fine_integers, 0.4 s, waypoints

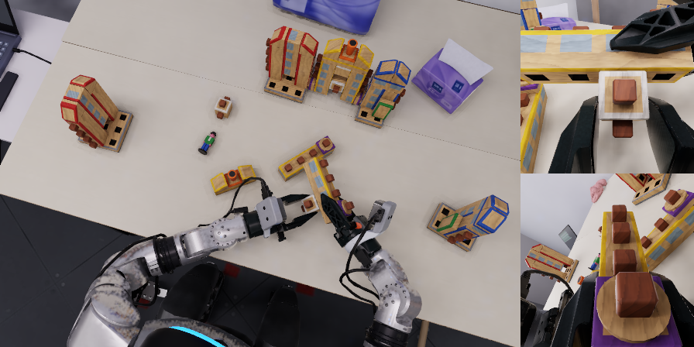R 353 -68 102, 54 82 -17, 43 -45 -78, 31. L 328 -37 80, 69 -71 -9, -72 -70 -1, 31. Camera 137 -22 857, 26 12 -96, 43 -90 0
35298,-6766,10210,-18337,-588,-8914,3144,32840,-3723,7990,18411,-7850,16818,3101

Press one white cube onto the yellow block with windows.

34308,-5914,9382,-18368,-683,-8239,0,33048,-4044,9914,18626,-8686,16476,0
